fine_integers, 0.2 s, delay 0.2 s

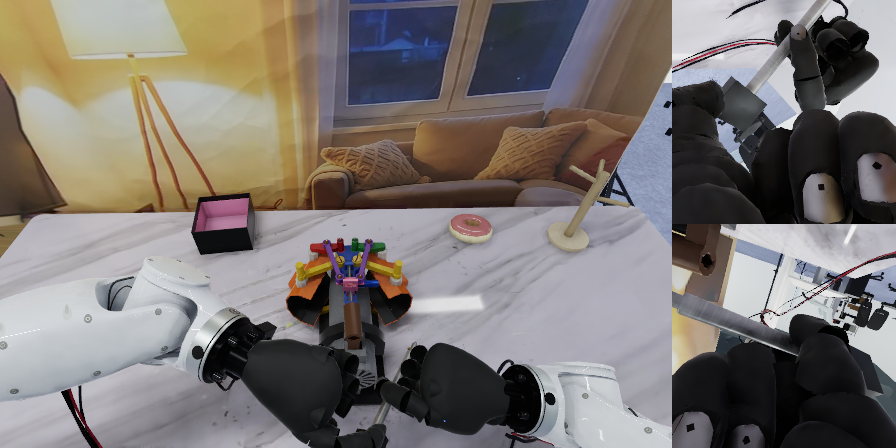R 287 -72 209, 5 81 -59, -39 -53 -76, 8, tips -48 -120 187, -38 -135 193, -50 -116 104, -25 -109 113, -14 -106 108. L 246 -27 250, -15 -59 -79, -29 -74 61, 49, tips -31 108 212, -17 160 215, -23 116 122, -2 109 119, 11 106 111. Camera 88 -19 703, 71 2 -70, 1 -100 -2
28723,-7151,20930,-21563,4649,1645,777,-4781,-11987,18738,-3818,-13480,19250,-4975,-11578,10367,-2537,-10863,11294,-1404,-10643,10751,24579,-2689,25000,24481,-4316,-611,4912,-3076,10757,21200,-1660,16037,21529,-2330,11620,12161,-238,10928,11910,1125,10594,11125

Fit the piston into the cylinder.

28722,-7160,20928,-21573,4650,1637,0,-4790,-11988,18740,-3824,-13494,19261,-4976,-11579,10366,-2544,-10870,11281,-1404,-10642,10752,24079,-3461,23756,24563,-4284,-748,5184,-3033,10798,21189,-1625,15976,21508,-2331,11621,12161,-239,10929,11909,1126,10593,11127
